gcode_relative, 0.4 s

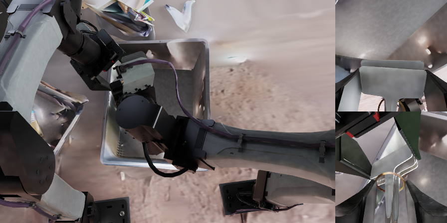R 269 85 215, 92 32 -24, 31 -95 -9, 31. L 315 103 184, 9 -38 -92, 50 -78 37, 63. Camera -5 24 720, 37 -5 -93, -13 -99 0

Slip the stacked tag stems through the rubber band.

T1 G91 G1 X7.7 Y0.2 Z-5.5 A-0.5 B0.3 C-0.7 S23.9
T2 G91 G1 X0.0 Y0.0 Z0.0 A0.0 B0.0 C0.0 S22.3
